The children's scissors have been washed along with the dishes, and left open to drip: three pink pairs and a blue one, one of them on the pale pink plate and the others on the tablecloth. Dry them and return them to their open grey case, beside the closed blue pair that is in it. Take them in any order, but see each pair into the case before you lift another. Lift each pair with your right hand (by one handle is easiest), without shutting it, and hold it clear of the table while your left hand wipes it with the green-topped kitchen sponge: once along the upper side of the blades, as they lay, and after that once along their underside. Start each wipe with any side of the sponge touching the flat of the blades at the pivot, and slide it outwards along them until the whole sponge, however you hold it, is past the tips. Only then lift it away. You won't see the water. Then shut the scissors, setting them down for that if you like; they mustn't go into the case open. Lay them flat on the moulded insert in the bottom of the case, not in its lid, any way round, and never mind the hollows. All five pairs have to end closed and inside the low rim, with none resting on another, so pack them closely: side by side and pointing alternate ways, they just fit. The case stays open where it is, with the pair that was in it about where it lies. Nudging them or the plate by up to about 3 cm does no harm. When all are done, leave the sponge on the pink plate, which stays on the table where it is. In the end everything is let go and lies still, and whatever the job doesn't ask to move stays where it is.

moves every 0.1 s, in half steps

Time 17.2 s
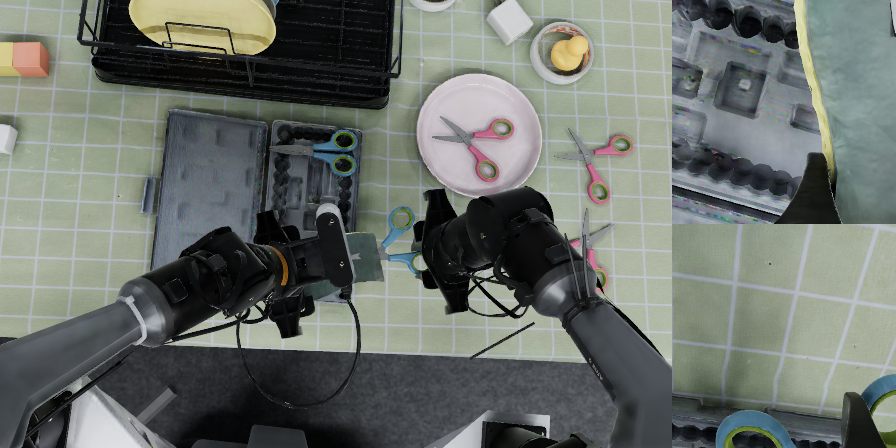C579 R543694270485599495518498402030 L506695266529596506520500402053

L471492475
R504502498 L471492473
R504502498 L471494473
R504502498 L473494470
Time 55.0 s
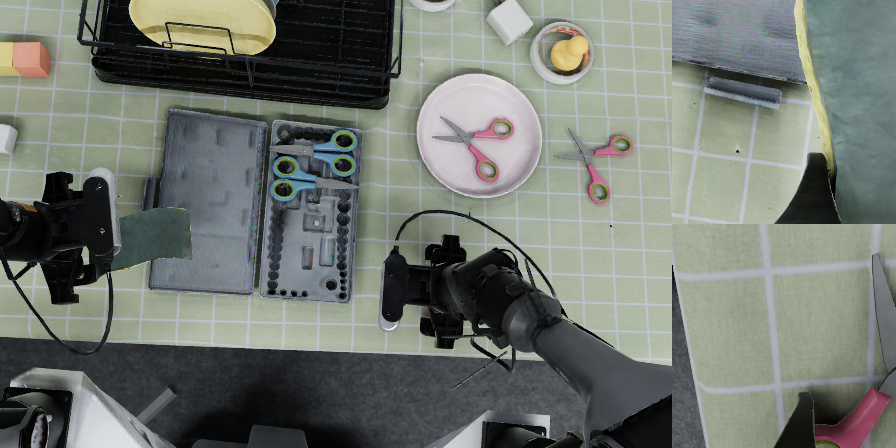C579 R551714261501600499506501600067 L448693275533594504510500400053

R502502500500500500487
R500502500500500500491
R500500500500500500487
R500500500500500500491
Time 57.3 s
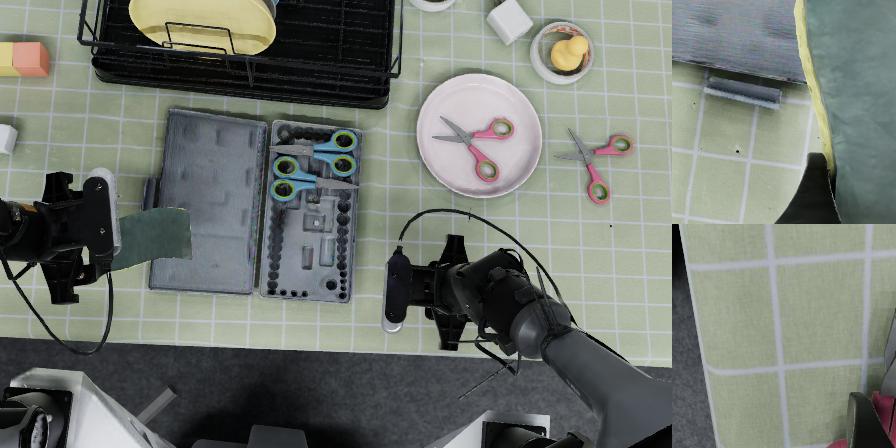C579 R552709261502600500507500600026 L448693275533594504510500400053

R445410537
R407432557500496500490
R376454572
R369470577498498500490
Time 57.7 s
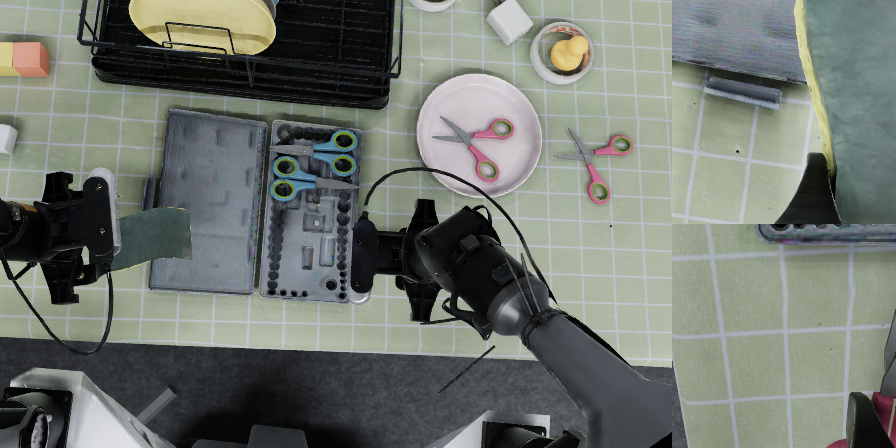C579 R537698271502600501504499600026 L448693275533594504510500400053

R371478575498498500490
R374482572
R389484561498498500490
R407486551
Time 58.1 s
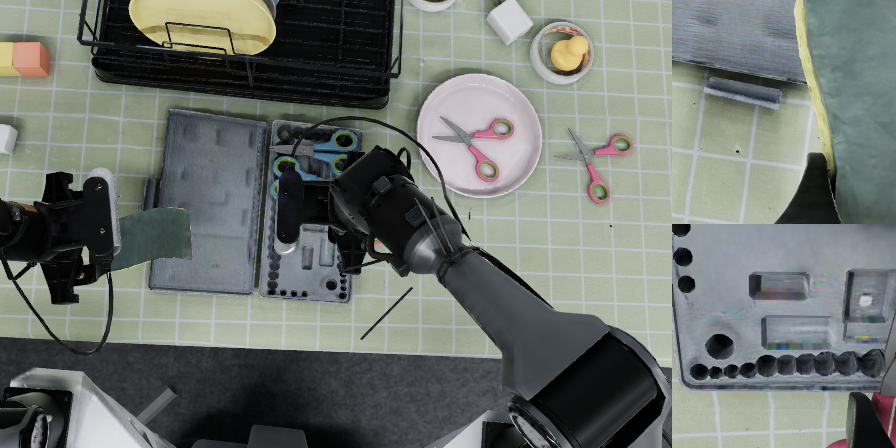C579 R518697284502600501502499600026 L448693275533594504510500400053

R435490532
R454490519498500500490
R475492506
R484492502
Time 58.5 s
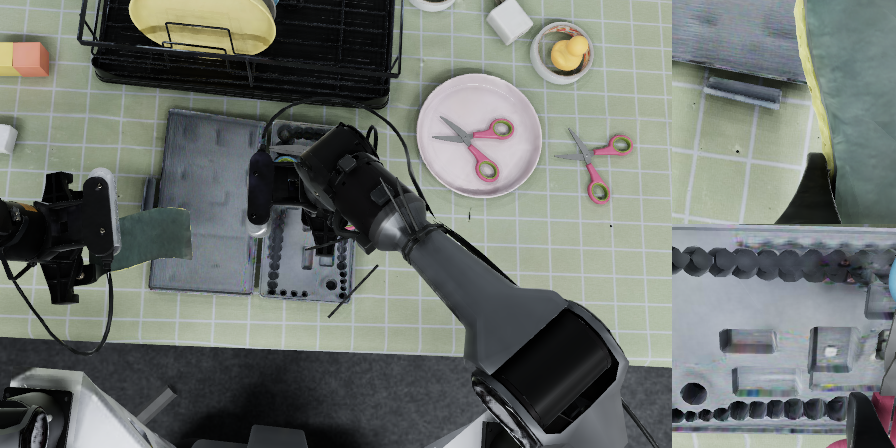C579 R512697288502600500501500600026 L448693275533594504510500400053

R490492497
R490490497
R490490497
R492490497
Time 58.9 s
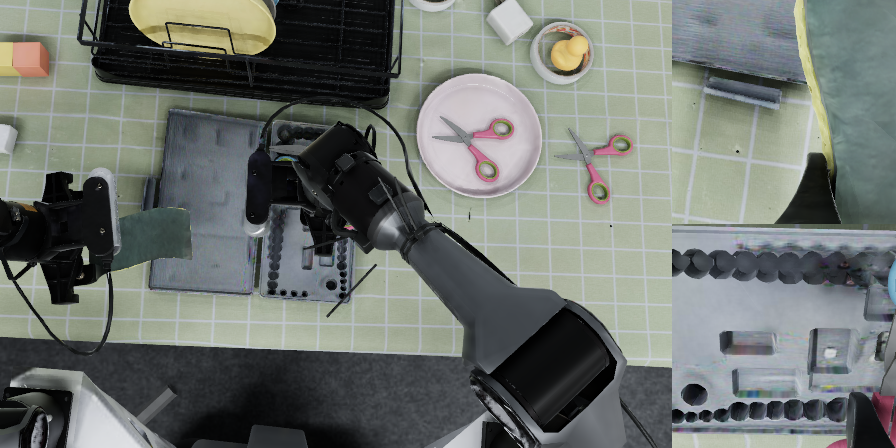C579 R511697288503600500501500600026 L448693275533594504510500400053

R494492497
R496496498
R496496498
R498496500
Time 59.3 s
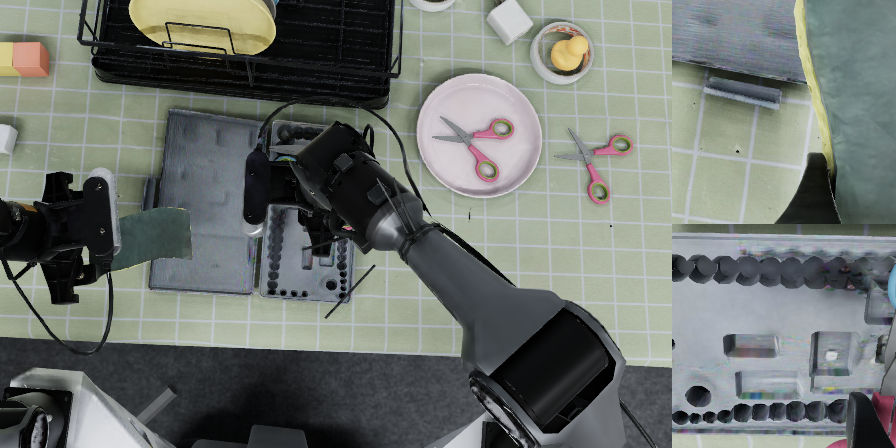C579 R511696288502600500501500600026 L448693275533594504510500400053

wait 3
R500516500
R500534500
R500554500
R500572498
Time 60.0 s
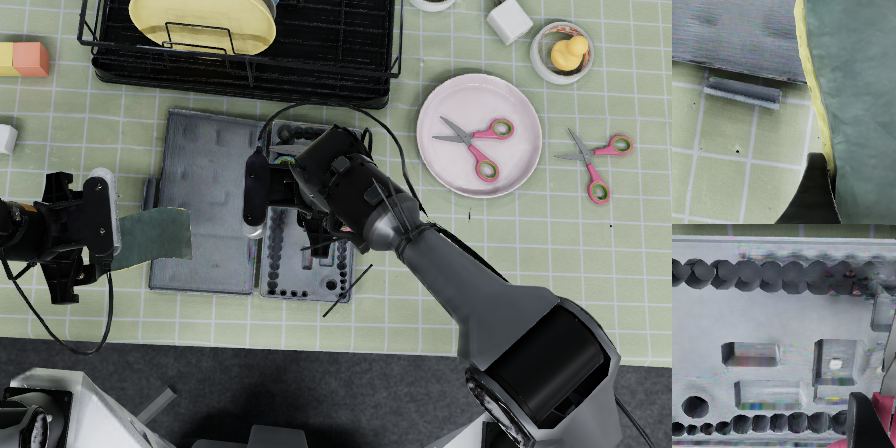C579 R510700288502600499501501600026 L448693275533594504510500400053

R502564498
R502548498
R502528500
R502518500
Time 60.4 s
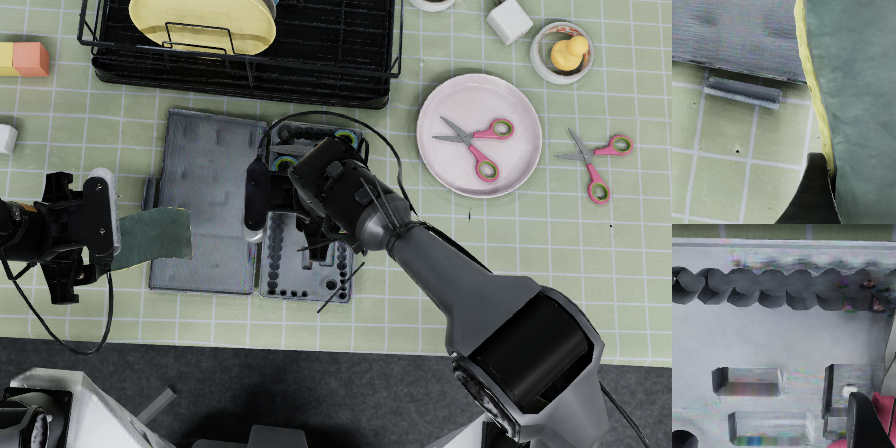C579 R510706287502600499502501600026 L448693275533594504510500400053

R502512500
R502512498
R504512498
R504512498
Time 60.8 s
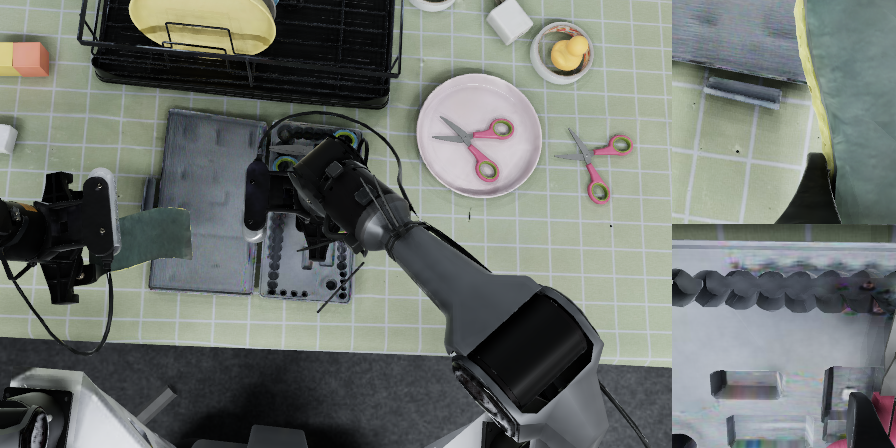C579 R510707287502600499502501600026 L448693275533594504510500400053

R504510498
R502506500
hold
hold
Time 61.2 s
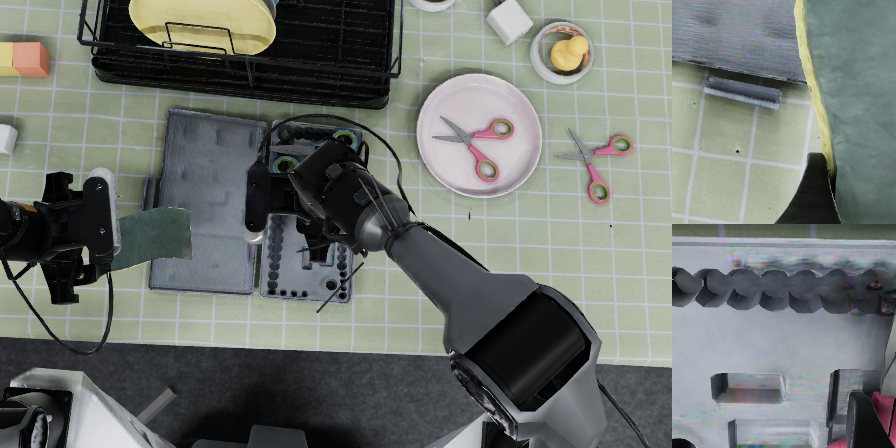C579 R510708287502600499502501600026 L448693275533594504510500400053

hold
hold
R500502500
R500504500
R500504500
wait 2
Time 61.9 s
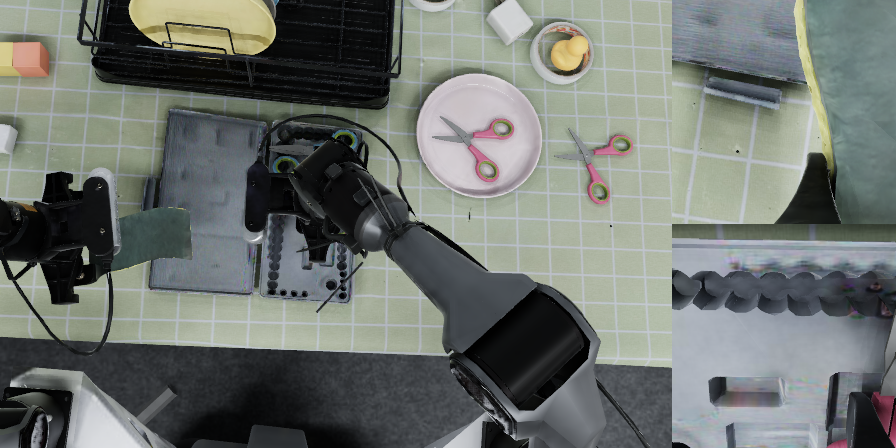C579 R510708287502600499502501600026 L448693275533594504510500400053

hold
R502502500498500498514
R500502500498500500511
R500500500498500500509
hold
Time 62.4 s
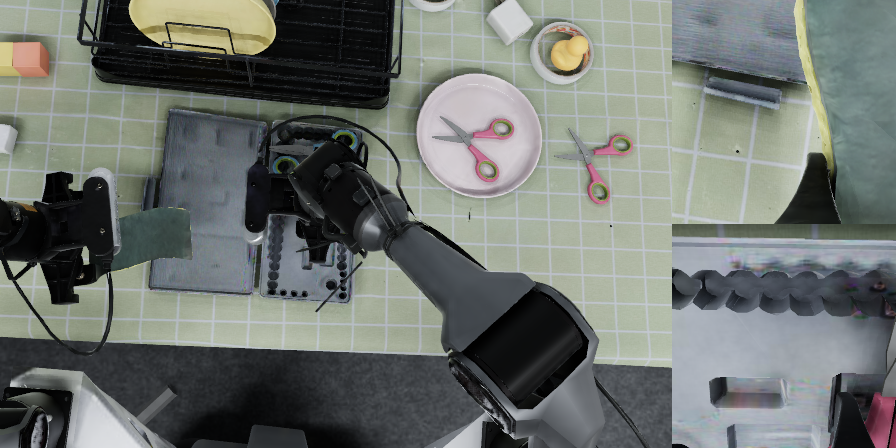C579 R510709287502600499502501600037 L448693275533594504510500400053

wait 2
R498484502
R498470502
R515450507500518500510
R527434511500538502510
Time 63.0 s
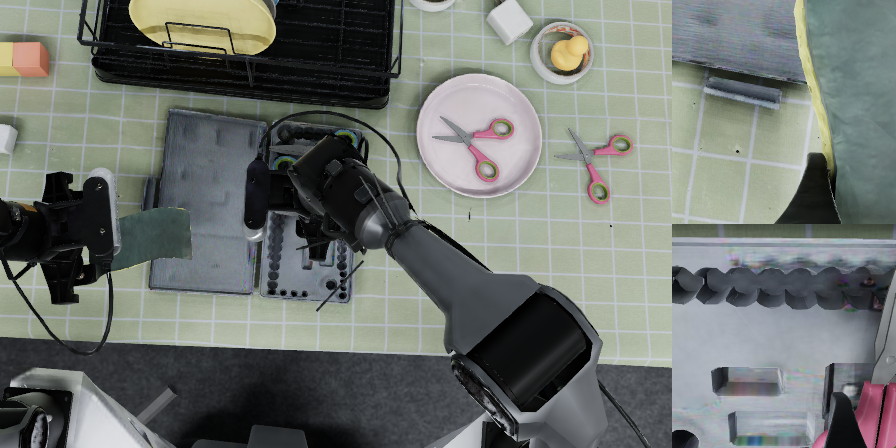C579 R511705288503600498505501600044 L448693275533594504510500400053

R546444520500564502505
R559460526500580502500
R567476528498588502500
R569484527498590502500
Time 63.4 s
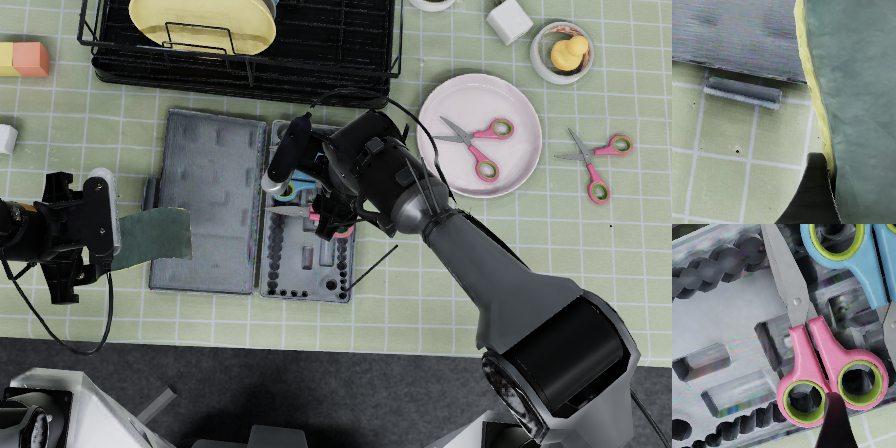C579 R519699293501600499546501589046 L448693275533594504510500400053

R571488523498592502500
R570490521498592502500
R570490521498592502500
R568490521498592502500
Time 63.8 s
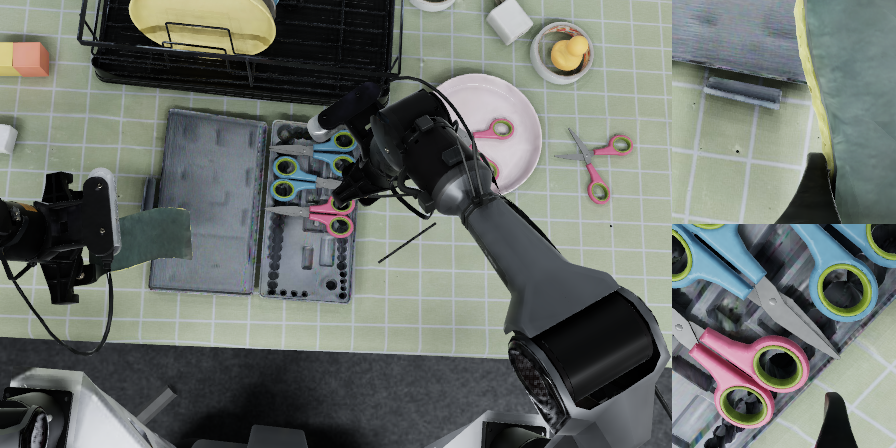C579 R530698298499600499583501555046 L448693275533594504510500400053

R568492521496592502500
R568494520496590502500
R568494521498590502500
R567494526498592502500
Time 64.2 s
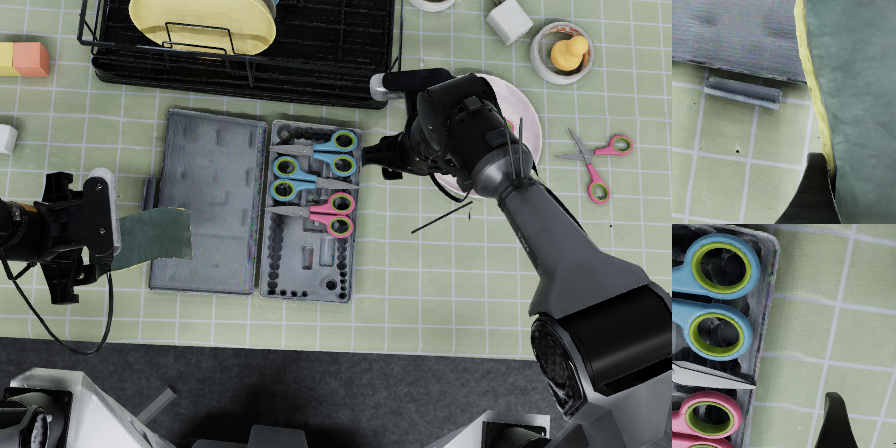C579 R541698302498600499600502508046 L448693275533594504510500400053

R567496526500592502500
R567498528498592502500
R567502526498592500500
R567504526498590500500
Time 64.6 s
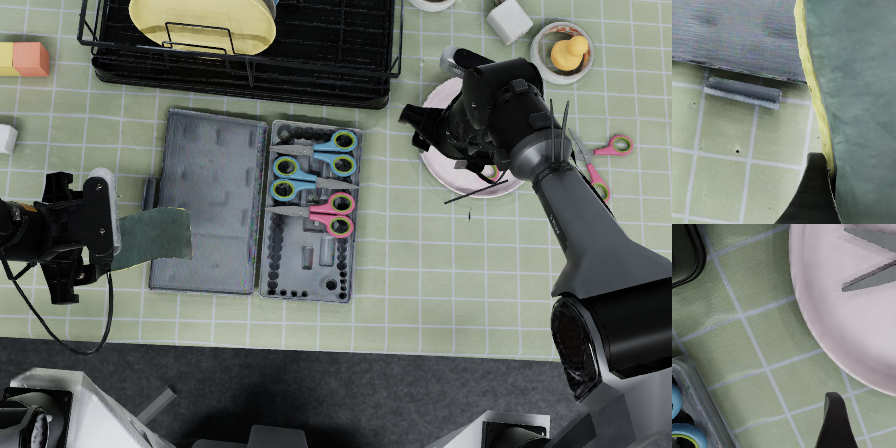C579 R552698307497600501591503458046 L448693275533594504510500400053

R567506526498590500500
R567506526498592502500
R567508526498592502500
R567508526498592502500
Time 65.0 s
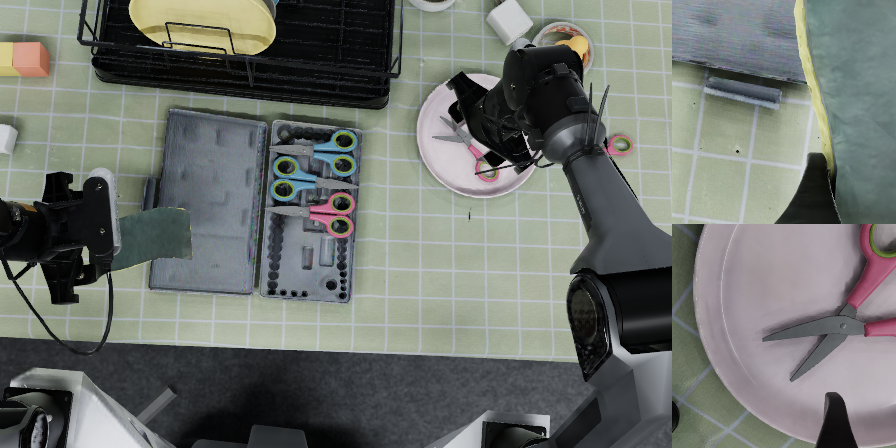C579 R563699313497600502559503419046 L448693275533594504510500400053

R565510524498590500500
R565510524498588500500
R556508519498576500500
R550506515498564500500
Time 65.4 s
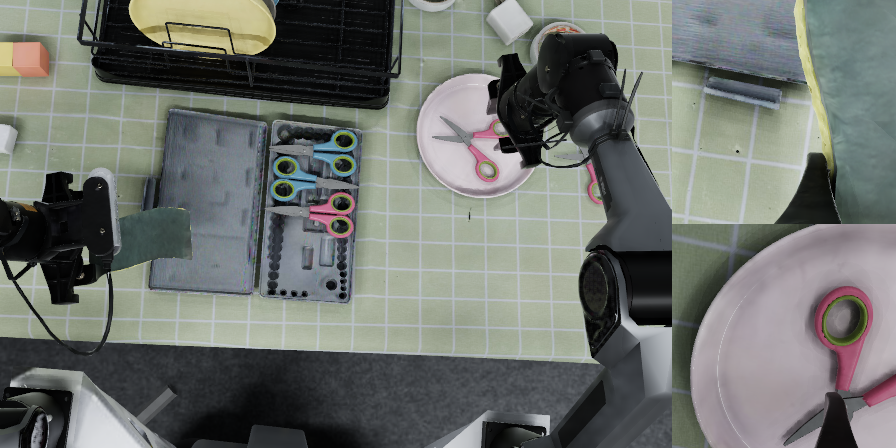C579 R573701317498600503516504401046 L448693275533594504510500400053

R533504509498546500500
R523504506498532500500
R512502501498518500500
R506500497498508500500
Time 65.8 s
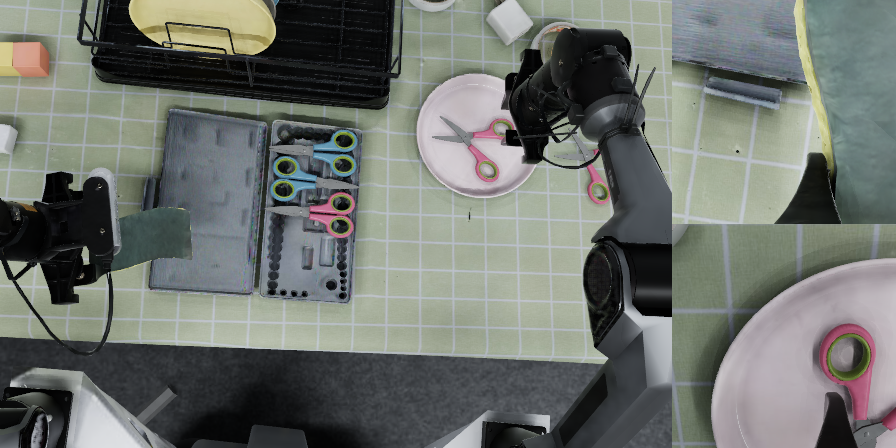C579 R577701319499600504500504400046 L448693275533594504510500400053

R504498496
R504498496
R504498496
R504498496
R504498498
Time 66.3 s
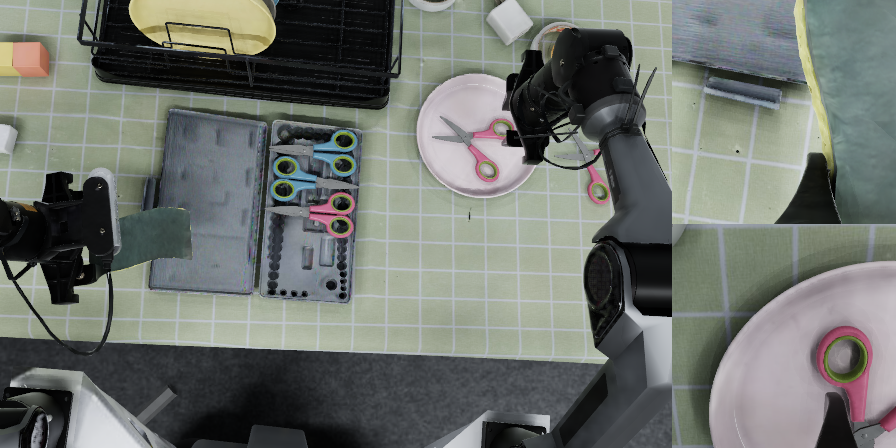C579 R577701318499600503500503400046 L448693275533594504510500400053

hold
hold
hold
hold
R501518512496502500500
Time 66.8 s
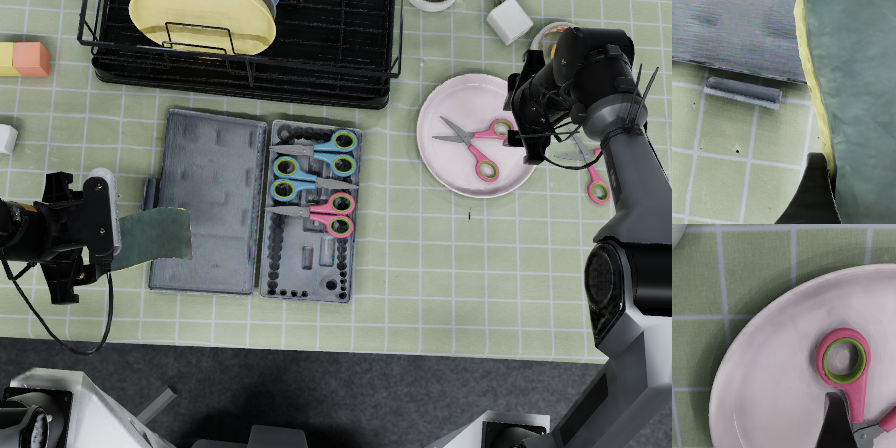C579 R577701319499600503499503400046 L448693275533594504510500400053

R502536524494502501500
R502554522492502501500
R501564514494502501500
R501554506
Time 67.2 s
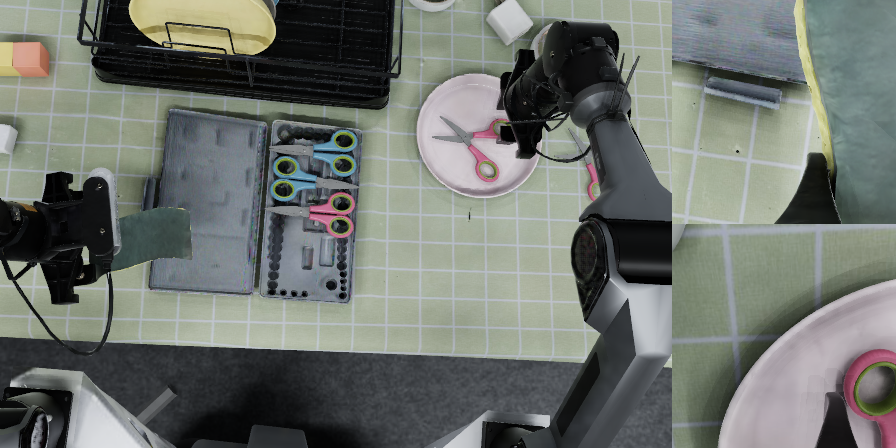C579 R577710321499600498498498400046 L448693275533594504510500400053

R501540506
R501522510
R501512508
R500506504
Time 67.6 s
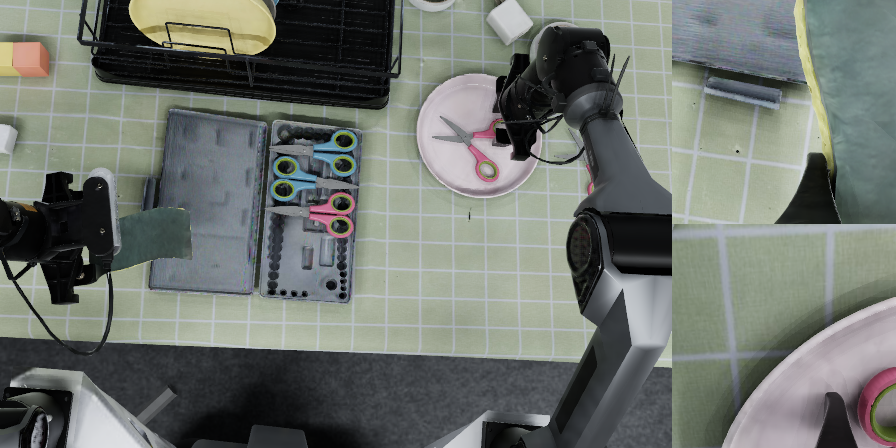C579 R578713322499600498498498400046 L448693275533594504510500400053

R500504502
R500504502
R500504502
R500504500
R500504500
R500504500
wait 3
R500502500
R500502500500500500460
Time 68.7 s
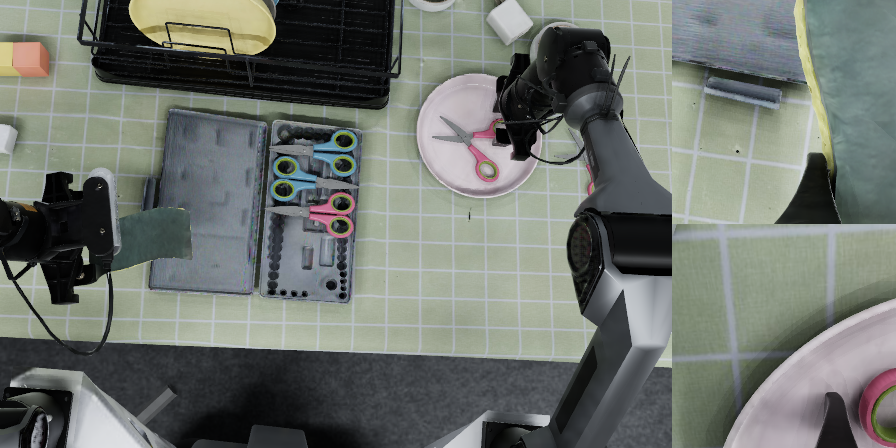C579 R578713322499600499497499400046 L448693275533594504510500400053

R500502500500500500460
R499502494496500500468
R499500492496500500470
R499500494496500500470
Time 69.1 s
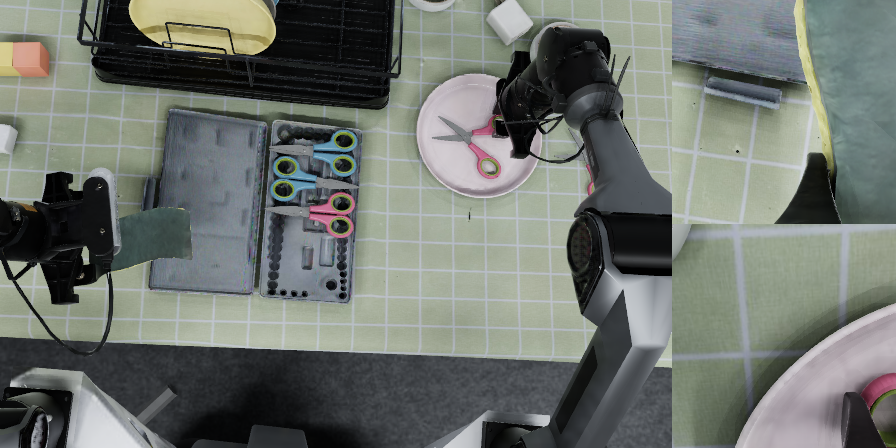C579 R578713323499600501497501400030 L448693275533594504510500400053

R499500494496500500470
R499486494498500500490 L512494497
R500472496502500500490 L524490494500498502490
R482444480504490502490 L557478484499494506490
R462420465508480503490 L584466478501490510490
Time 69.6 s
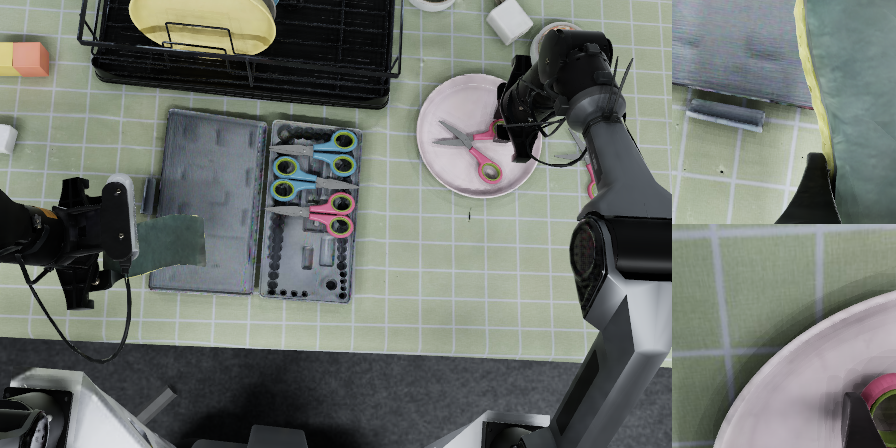C579 R577710320498600499499499400030 L454693272531595501509498400053

R428416443509462507490 L614452473501486512490
R398426423507448509490 L630442473501482514490
R381444411505438512490 L640436472501478514490
R376452407505436514490 L642436470501478514490
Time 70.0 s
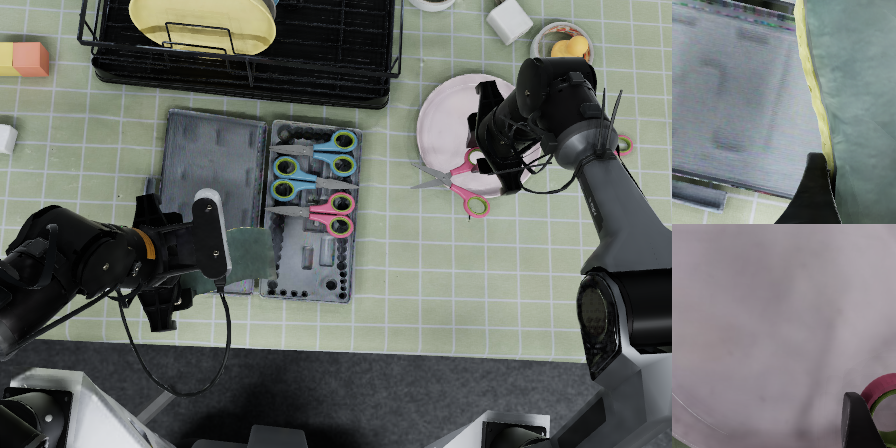C579 R562701305494600496525498403030 L476684267523597503515499401053

R381460409505436514490 L640448468499478514490
R383464411505438514490 L636458471498480516490
R396470426505446512490 L627484486499486512490
R409476436507454511490 L620504498499490508490
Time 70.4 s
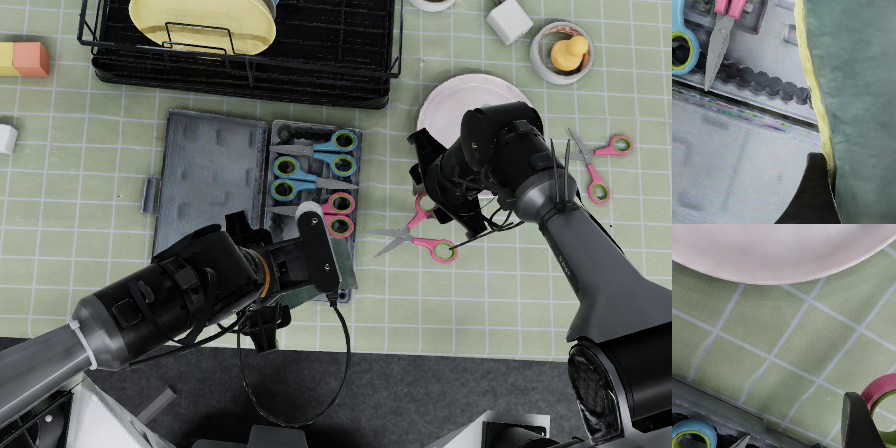C579 R544697289489599491555499416030 L499680263514599503523500403053

R436480460507468509490 L597518507500494502490
R455482476509476507490 L577520509
R475484494509486505490 L545522508
R484484504508492503490 L525522508
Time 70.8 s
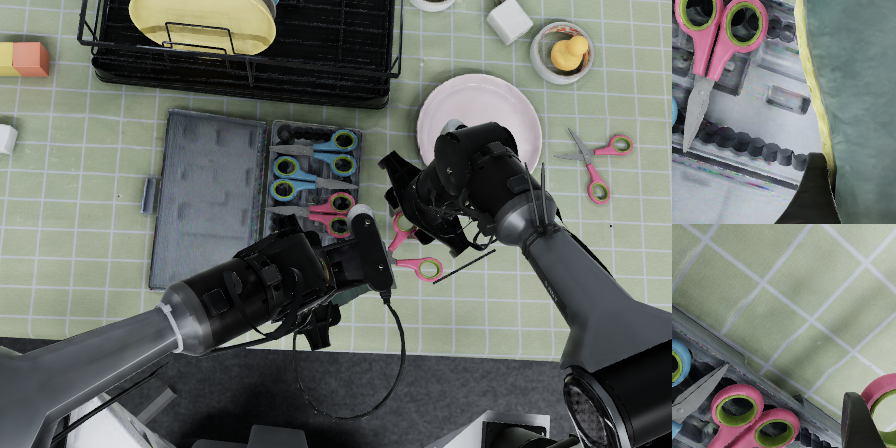C579 R538696283488599490564500423030 L509685263512599502525499403053

R491486509508496503490 L513518507
R491486509508498503490 L507516505
R491486509508498503490 L502514502
R491486509508498503490 L500508502
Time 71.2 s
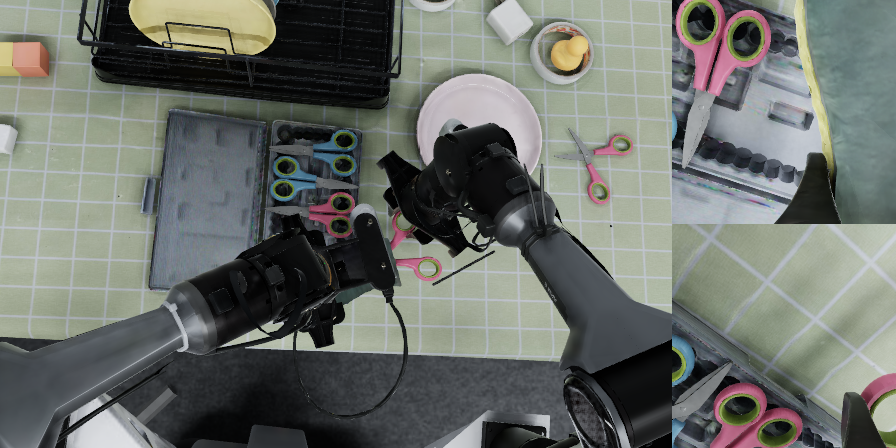C579 R538696284487599491564501423030 L511687264514599503525500403053

R493486509506498503490 L500506502
R495488507 L498506500
R496490504 L498506500
R496492504 L496506500
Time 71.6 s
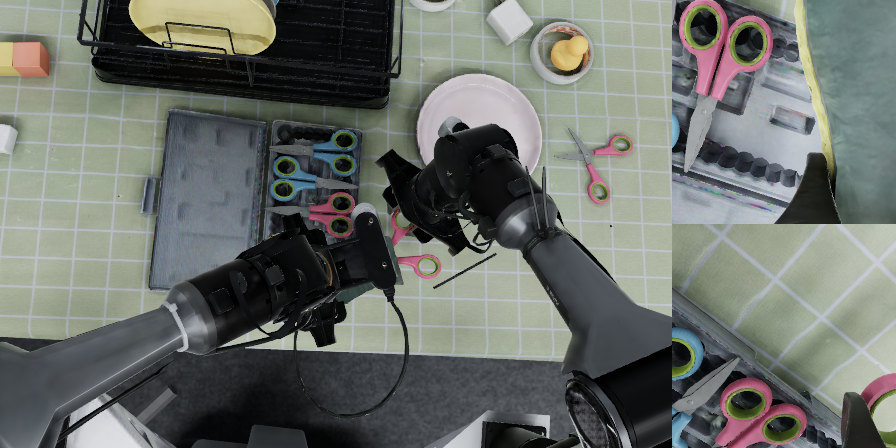C579 R538695284487599492565503424030 L511687264515599504525500403053

R496494504 L496506498
R496494502 L496506498
R496496502 L496506498
R496496502 L496506498
R496496502 L494504499
R498496502 L492500499
R498498500 L480498496
R498498500 L469498493
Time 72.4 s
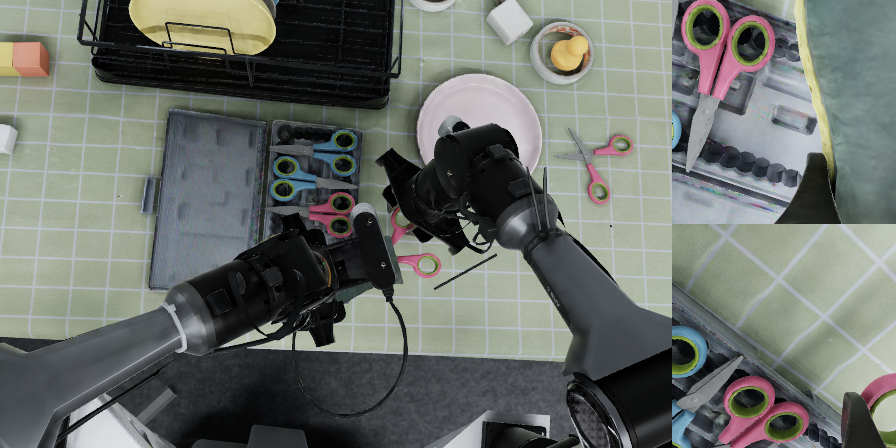C579 R537695284486599493565504424030 L511687264515599505525501403053

L459496490
L453494491
R508502501 L449494489
R512504501 L447496487497502506490
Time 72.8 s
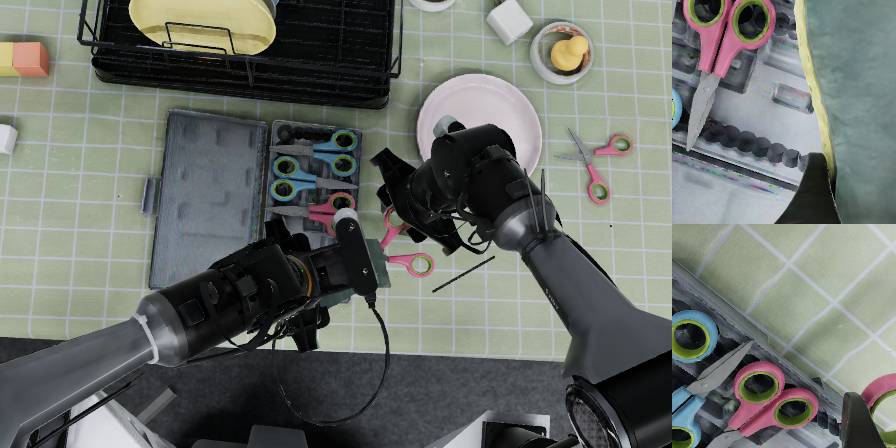C579 R535694284484599493565505424030 L507686263517598506525501403053

R512504501 L446496485497502506490
R510504501 L445494487494500505490
R510504499 L442494486494500505490
R506504499 L442494482496500504490
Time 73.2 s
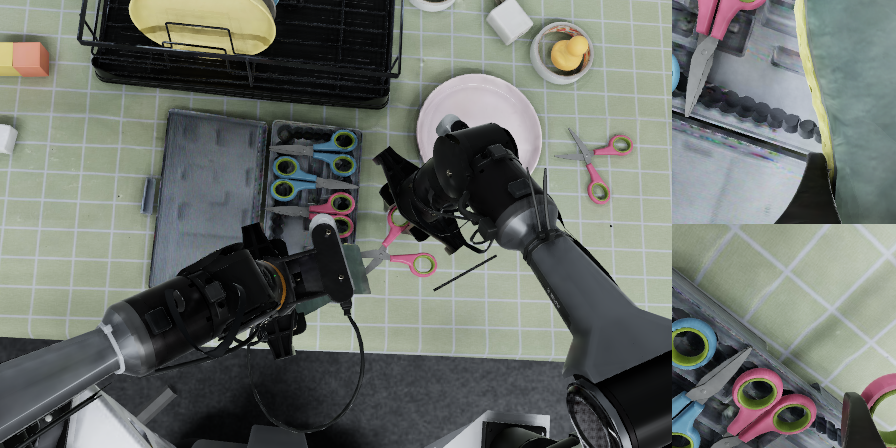C579 R536694285485599494565505424030 L499686261516599505524501403053

R504504498 L438498478498498502490
R500502496 L435498476500498498490
R496504496 L461520492508498479490
R496504496 L485546508514500462490
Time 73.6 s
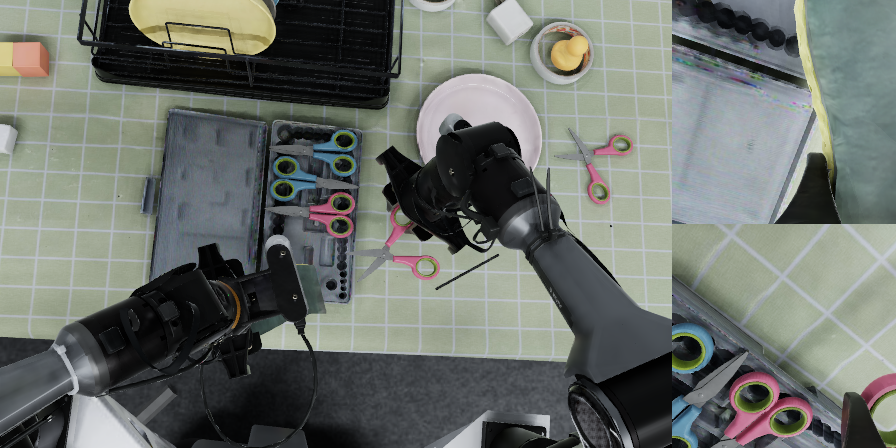C579 R537694285486599493565504424030 L487692255513599502524499403053

R496504496 L539546526516500460490
R498504498 L582530540515498466490
R498504498 L615510549512498477490
R498504498 L627500550508498483490
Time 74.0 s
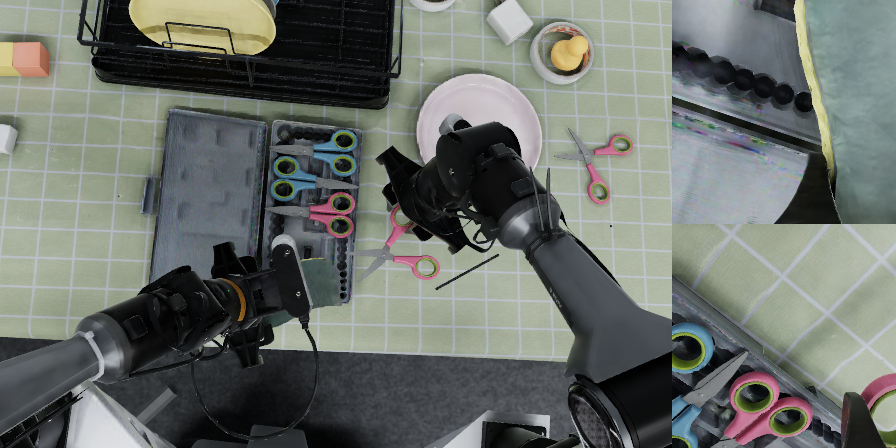C579 R537694285486599493565504424030 L496701259524597506524500403053

R498504498 L617484543507498487490
R498504498 L598476535507498487490
L567462526505498489490
L542454516503498494490
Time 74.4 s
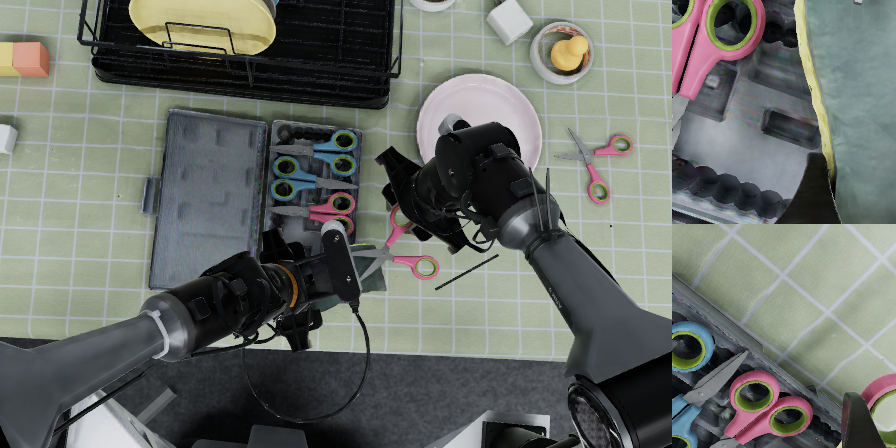C579 R537694285486599493565504424030 L508701263526596507525501403053

L525452512503498494490
L519454510503500494490
L517460512503500492490
L519462512505500491490
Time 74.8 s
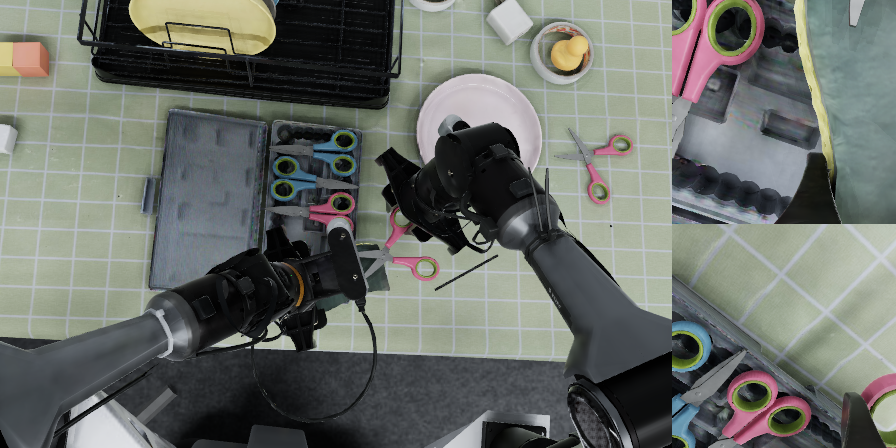C579 R537694284486599493565504424030 L509699263524597507525500403053

L519464512505500489490
L519464512505500489490
L519466512505500489490
L519466512505500489490
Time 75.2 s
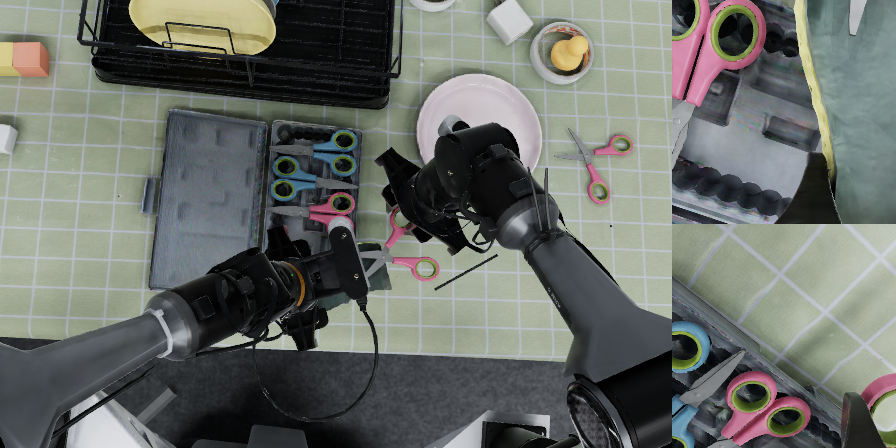C579 R537694284486599493565504424030 L509698263525596507525501403053

L517470510505498491490
L511480507503498494490
L504490504
L504494504
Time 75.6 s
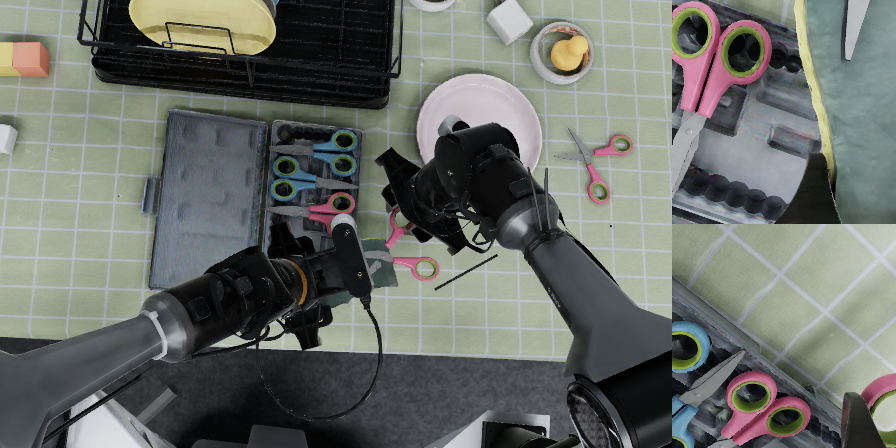C579 R537694284486599493565504424030 L510696264527596508525501403053

L504496504
L504496504
L504498504
L502498504
L502498504
L502498502
L502498502
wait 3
L498496500
L494492499
L482492496
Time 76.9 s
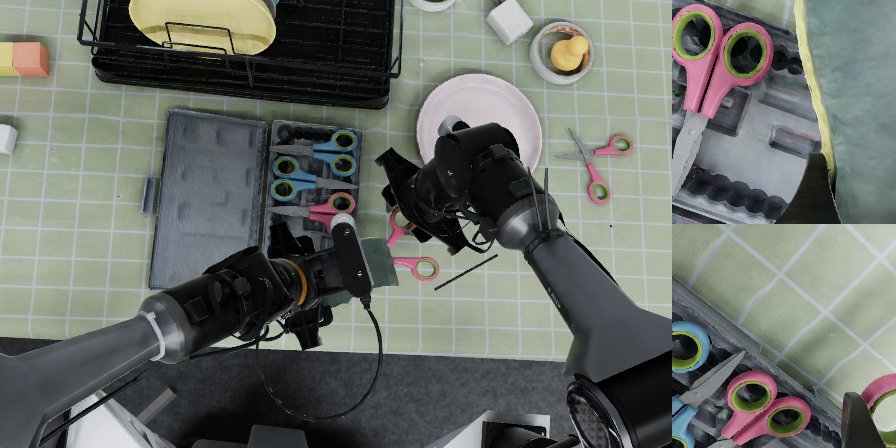C579 R537694284486599493565504424030 L510695264528596509525502403053

L469490493
L463490490
R504500502 L463488490
R506500501 L461488490
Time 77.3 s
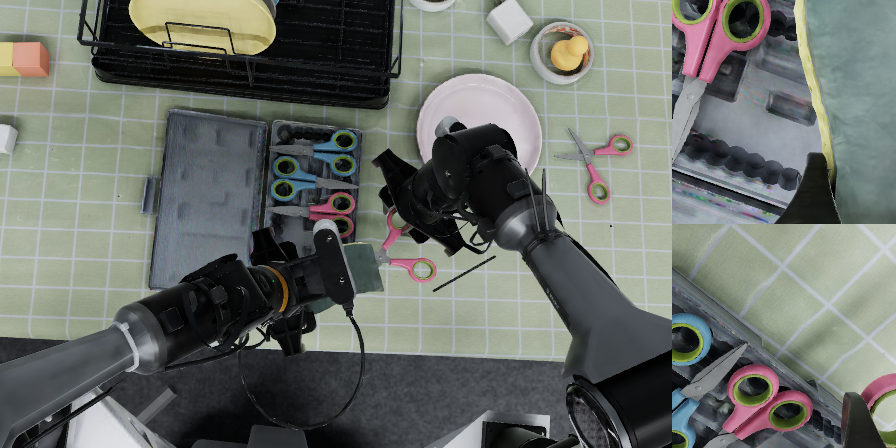C579 R536694284485599492565504424030 L505694262527596509525502403053

R506500501 L461488490
R504500502 L463488490
R504500502 L465488489
R504500502 L463488488
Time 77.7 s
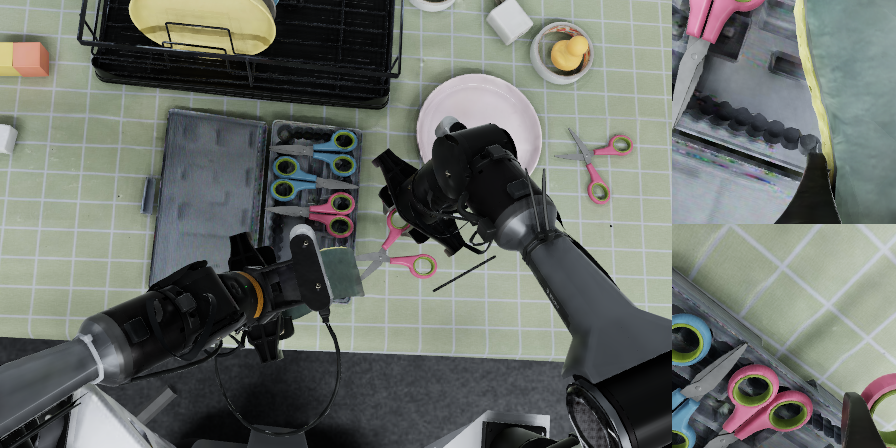C579 R536694284485599492565504424030 L499692261528596509525502403053

R504500502 L460488486
L452488479
L443490471
L415506474494504505490
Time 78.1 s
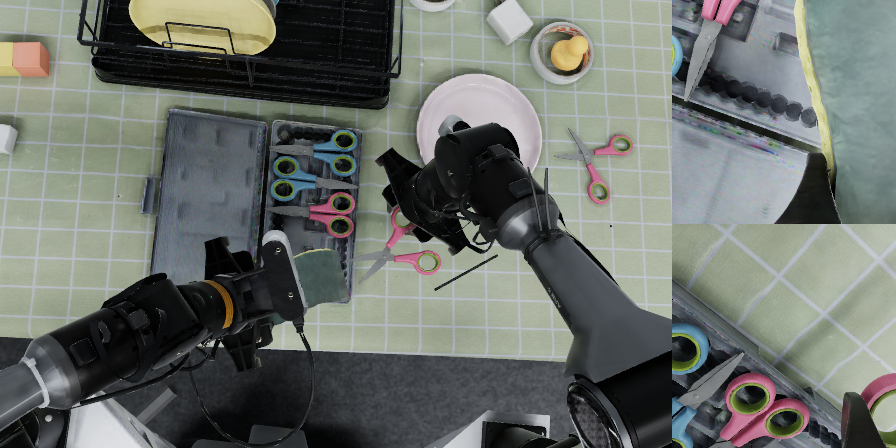C579 R537694284486599493565503424030 L493687259533594512526504403053

R494500499 L394514480493506507490
R496502496500492500490 L380524504493510509490
R497504492502486500490 L373532520493514509490
R499508486504466500490 L375534532493516507490
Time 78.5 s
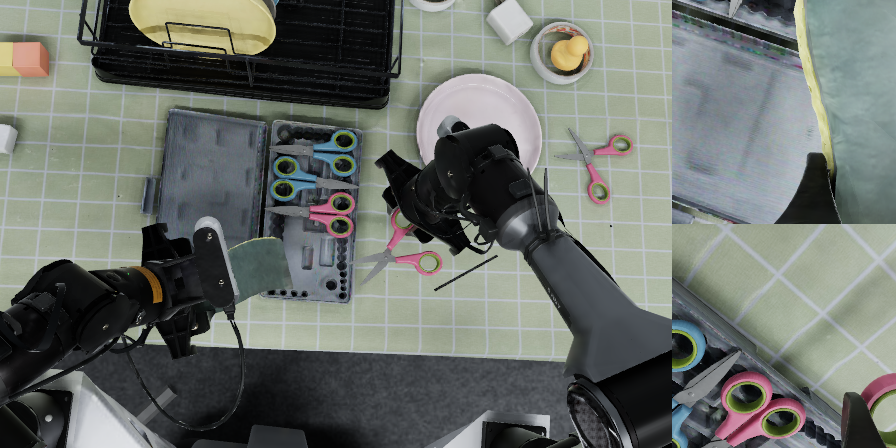C579 R537695284487599492568503427030 L475688264532594513524505403053

R502512480508448499490 L377534532490518503490
R502514476512428499490 L382532528490520501490
R503516474514416499490 L388532525488520499490
R503516474514410499490 L407532515486518499490
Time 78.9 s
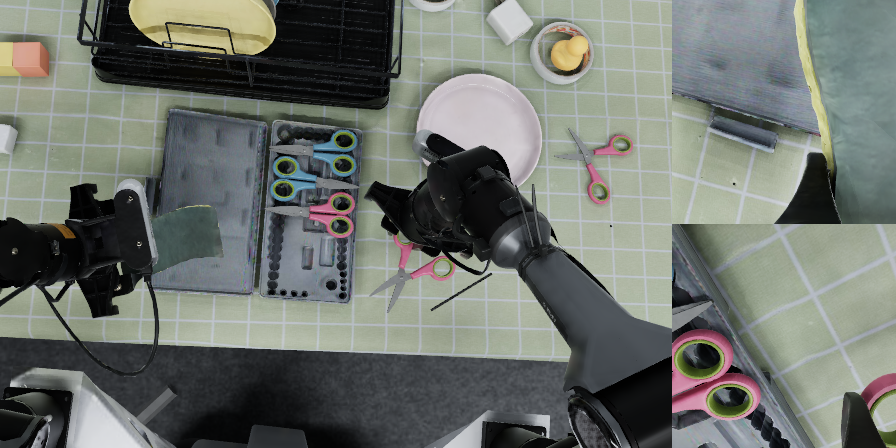C579 R538698279490599491588504452030 L457691274532594514519508402053

R503514474514408499490 L424528507486518497490
R503514474514406499490 L454520500485514495490
R501514474514406499490 L473516493485510493490
R502514476512406497490 L492514485485508493490
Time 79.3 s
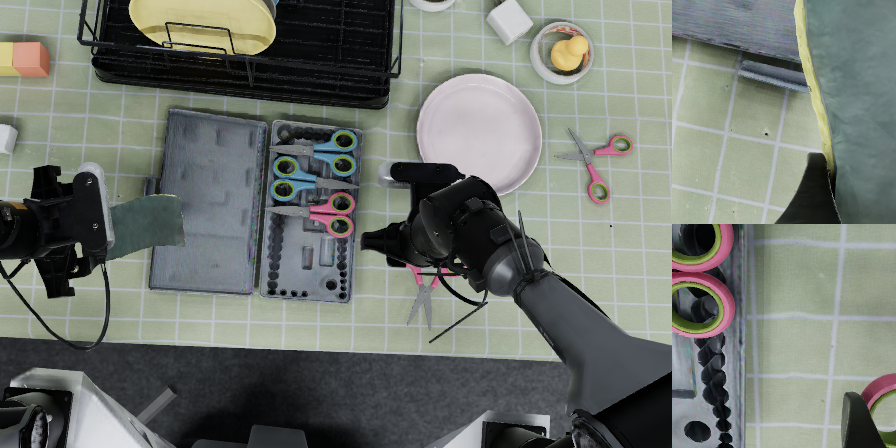C579 R540702273496600493600505508030 L445693279531594511514507401053

R502514476512406497490 L504512478485506493490
R504516476510406497490 L508512475487504493490
R504518476510406497490 L510510475487504493490
R500532480508418499490 L510510475485504493490
